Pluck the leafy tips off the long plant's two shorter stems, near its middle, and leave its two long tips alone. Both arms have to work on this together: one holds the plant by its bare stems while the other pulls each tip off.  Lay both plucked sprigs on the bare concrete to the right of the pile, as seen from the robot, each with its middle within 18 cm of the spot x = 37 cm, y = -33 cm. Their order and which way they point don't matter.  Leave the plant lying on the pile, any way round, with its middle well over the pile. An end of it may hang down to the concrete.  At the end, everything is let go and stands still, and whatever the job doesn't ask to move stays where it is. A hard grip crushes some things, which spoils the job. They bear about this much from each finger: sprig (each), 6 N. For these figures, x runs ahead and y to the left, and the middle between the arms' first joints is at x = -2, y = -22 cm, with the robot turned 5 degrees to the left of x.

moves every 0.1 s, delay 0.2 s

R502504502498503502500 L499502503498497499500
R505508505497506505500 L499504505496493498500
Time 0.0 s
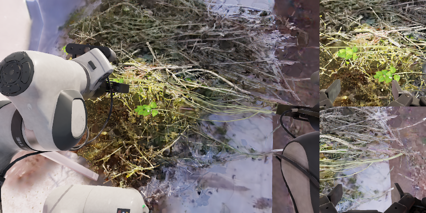C563 R579632307508587548597504476089e534583163 L443630337508587548598502479089e433581185

R510513510494510508494 L498506511493488496492
R512515513493512509494 L497506513491485495492
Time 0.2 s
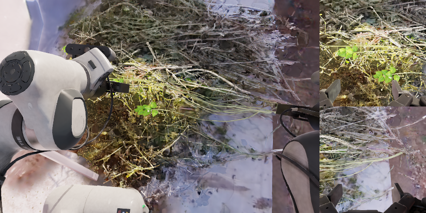C563 R579634308507589546596507472089e535581166 L443631338508588546599500483089e434579187

R515521516491515511488 L496508517489482494484
R516524518490517513493 L496509519488480494491
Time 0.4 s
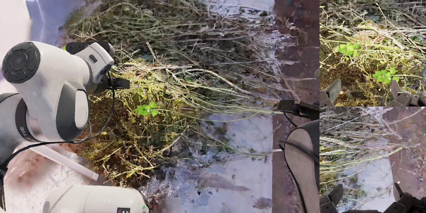C563 R582637310505591540592512463083e536575172 L442633341506591542600495495081e436574193

R521528521489517514488 L496512523487479494483
R522529523489517514494 L495513525487479493491
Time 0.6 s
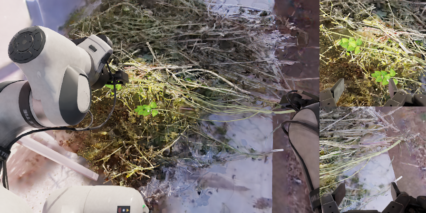C563 R585643313501594533585517450076e538567182 L441635344505594534599491510071e439567201

R522530523489518514489 L495513526487479493483
R521530523490518514493 L496513525487479493491
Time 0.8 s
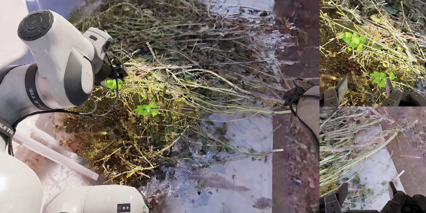C563 R589649318495596526576521438069e542561195 L440638349505596526595488527062e441561212

R521530523490517514486 L496514524487479493484
R521531524490517514492 L496515524487479493491
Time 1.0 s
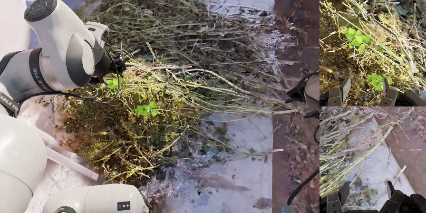C563 R593656322488597519564523426064e547557209 L439642354507598518589486543052e442557224

R519532524489518514486 L496516522487479493484
R516533524489518514493 L497516522487479493491
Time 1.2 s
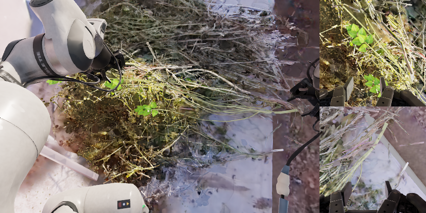C563 R598663327480597514551523417055e552556222 L438646359510599510580486558044e441554235

R512535522490517514488 L497518520487479492484
R509536521490517515494 L497520519488479492491
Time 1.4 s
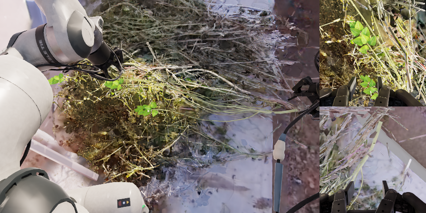C563 R601670331472596509537520409048e556558236 L437649363514599502569489571034e440553245

R502535516490518515488 L498520516488479493485
R497533514490518514494 L499519512487479493492
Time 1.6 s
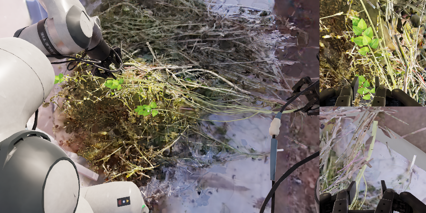C563 R603678335463593507523516404042e561561248 L436654367520598495556492582025e438554255

R492526510491515512495 L500516508488482493494
R490521507492513511500 L499515506491484494500
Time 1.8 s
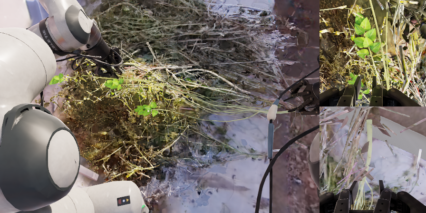C563 R602686338454589505508510401036e564565257 L436659369526596490542498591017e436555263

R492514504495510508500 L500510503494488496500
R494511502496508506500 L501507501495491497500
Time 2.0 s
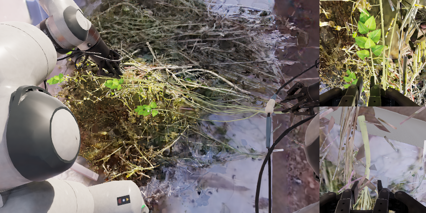C563 R600690339448585504498504400036e567568262 L435662370532594486531503595017e435556268

R496504502498504503500 L501502501497496498500
R498501502
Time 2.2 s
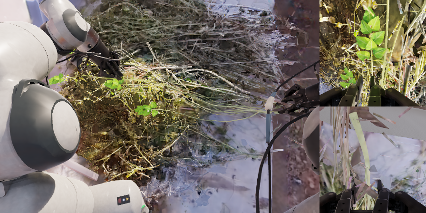C563 R599693340445583505491501400036e568570264 L436664370534593485524506597017e434557270

hold
hold
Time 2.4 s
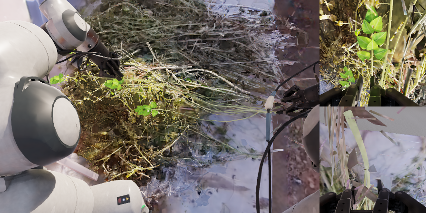C563 R598693340444583505491500400036e568570265 L436664370535592485524507597017e434557271

hold
hold
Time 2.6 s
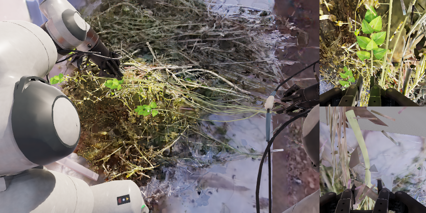C563 R598693340444583505491500400036e568570265 L436664370535592485524507597017e434557271

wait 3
R495507501 L503508500
R490514502 L506517500
R485523504 L509528500500499500500
R484527504 L509533501
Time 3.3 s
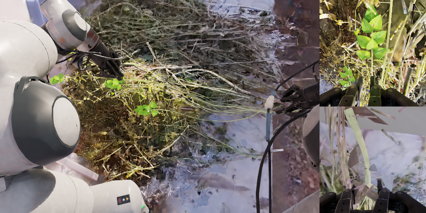C563 R596695340444582505491500400036e568571265 L437667370535592484524507597017e434557272

R485524504 L506529500
R488520503 L504524501501499500500
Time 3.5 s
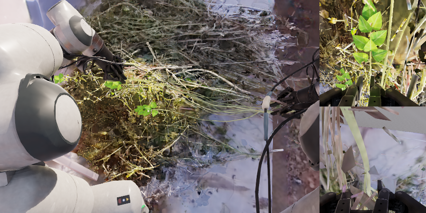C563 R593700341444582505491500400036e568572267 L439673370536592484523507597017e434558274

R493513502 L502516501
R495510501 L501512501
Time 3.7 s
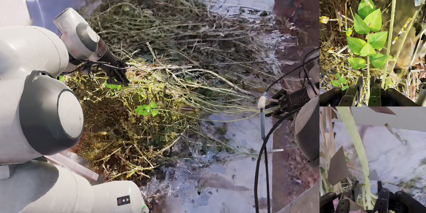C563 R590704342444582505491500400036e567573269 L440678370536592485523507597017e433558276

R498506501500500500464 L500506501
R499503501500500500464 L500502501
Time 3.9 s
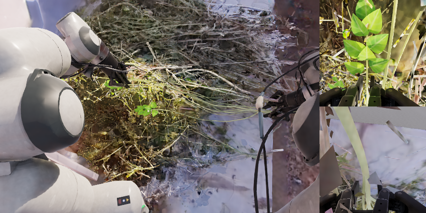C563 R589706342444582505491500400036e567573269 L440681370536592485522507597017e433559276

R501502501500500499468
R501501501500500499478
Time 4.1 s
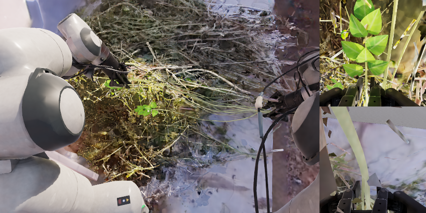C563 R588707342443582505491500400022e567573270 L440681370536592485523507597017e433559277

R500501501500500500488
R500501501500500500490
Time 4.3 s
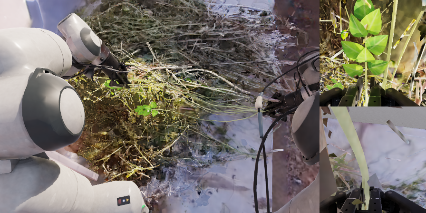C563 R589707342444583505491500400011e567573270 L440681370536592485522507597017e433559277

R500501501500500500490
R500501501500500500490 L500501500500500500487
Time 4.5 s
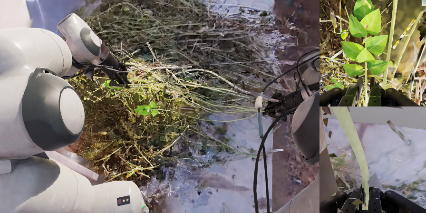C563 R589707342444583505491500400011e567573270 L440681370536592485523507597017e433559277

L501501500500500500487
L500500500500500500490
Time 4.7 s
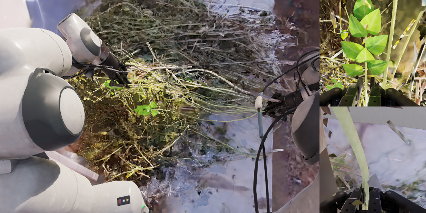C563 R589707342444583505491500400011e567573270 L440681370536592485523507597015e433559277

hold
L496500500
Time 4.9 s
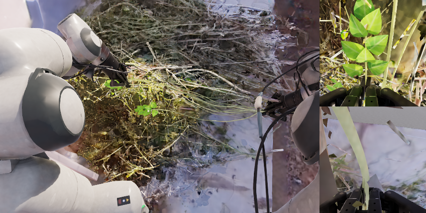C563 R589707342444583505491500400011e567573270 L440681370536592486523507597005e433559277

L494499501
L488499502
L485499503
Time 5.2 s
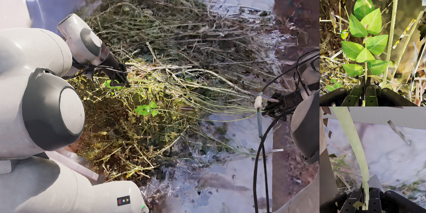C563 R588707342444582505491500400011e567574270 L439681370536592486522506597005e433559277

R502500499 L480497504
R502500499 L477494504
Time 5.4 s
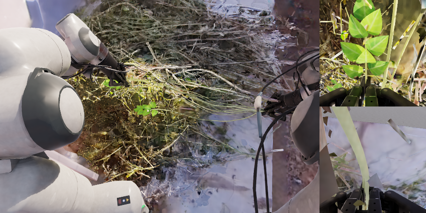C563 R588707342443582505491500400011e567574270 L437681371536592486522506597005e433559277

L483484503
L487478503
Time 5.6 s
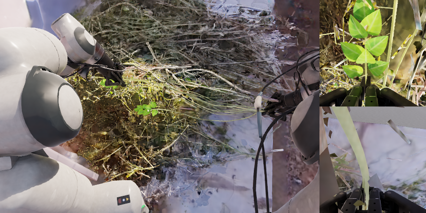C563 R588707342444582505491500400011e567574270 L433680371536592486522506597005e432559278

L493475501
L496476499
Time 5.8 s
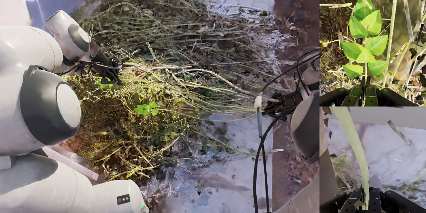C563 R589707342444582505491500400011e567574270 L430676372536592486522506597005e431559277

L498480498
L498482499
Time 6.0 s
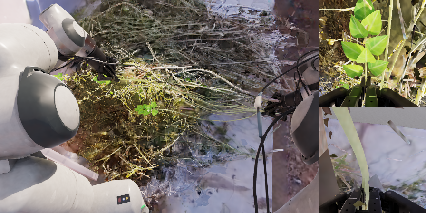C563 R589707342444582505490500400011e567574270 L429671373536592486522506597005e431559276

L498491499
L499497499
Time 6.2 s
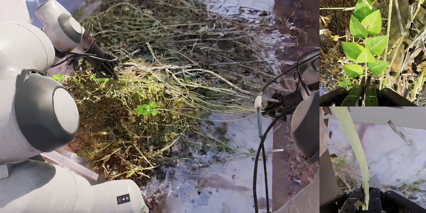C563 R589707342444582505491500400011e567574270 L429667373536592486523506597005e432558274

L499501499
hold
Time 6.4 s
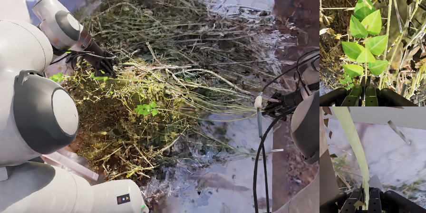C563 R589707342444582505491500400011e567574270 L429666372536592486523506597005e432558274

hold
hold
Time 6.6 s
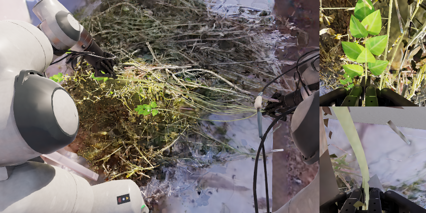C563 R589707342444583505491500400011e567574270 L429666372536592486523506597005e432558274

L505501496
L512501492
L523503485
L529503482
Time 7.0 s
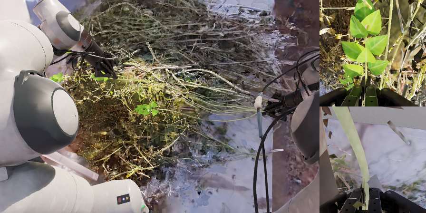C563 R589707342444583505491500400011e567573270 L431667371536592485523507597005e432557273

L538505476
L543505473
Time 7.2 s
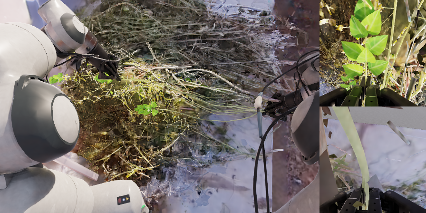C563 R589707342444583505491500400011e567573270 L437667367536592485523507597005e434556269

L551506468
L554506466
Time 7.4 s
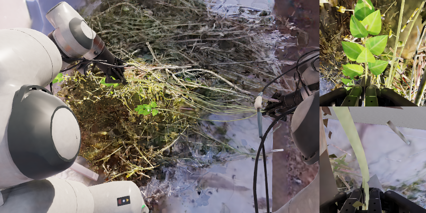C563 R589707342444583505491500400011e567573270 L446668362536592485523507597005e436555264

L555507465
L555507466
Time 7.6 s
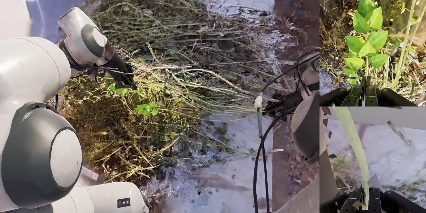C563 R589707342444583505491500400011e567573270 L457669355536592485523507597005e439554257

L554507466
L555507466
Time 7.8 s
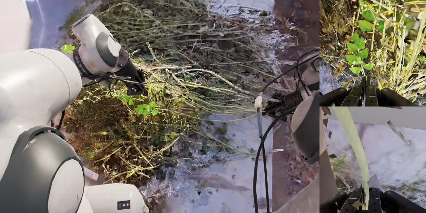C563 R589707342444583505491500400011e567573270 L468671348536592485523507597005e441553251

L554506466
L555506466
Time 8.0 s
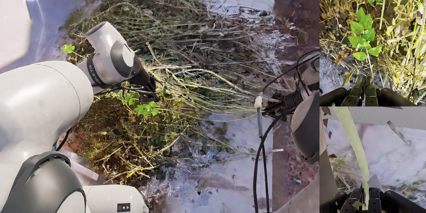C563 R589707342444583505491500400011e567573270 L480672341536592485523507597005e443553246

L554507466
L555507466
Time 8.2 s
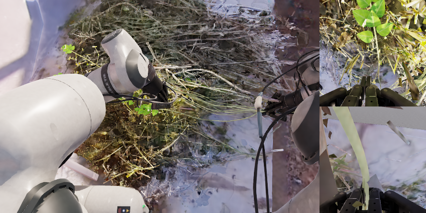C563 R589707342444583505491500400011e567573270 L491673333535592485523507597005e444553241

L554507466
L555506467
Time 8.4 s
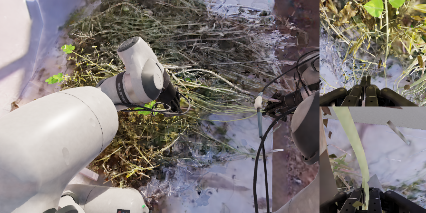C563 R589707342444583505491500400011e567573270 L503675326535592485523507597005e444554238

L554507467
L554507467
